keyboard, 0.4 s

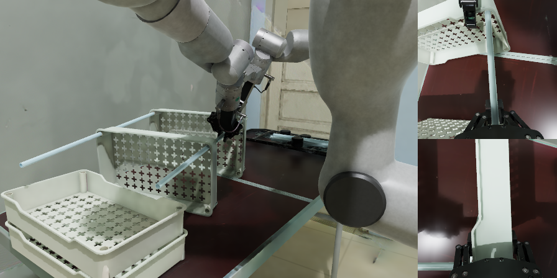R 75 223 1056, -40 90 15, 34 -1 94, 56. L 38 230 872, -4 77 64, 87 34 -35, 10. Camera 411, 0 26 96, 100 0 0

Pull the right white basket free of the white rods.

R> d1 r1 w13 q3 j1 x41 L> x10
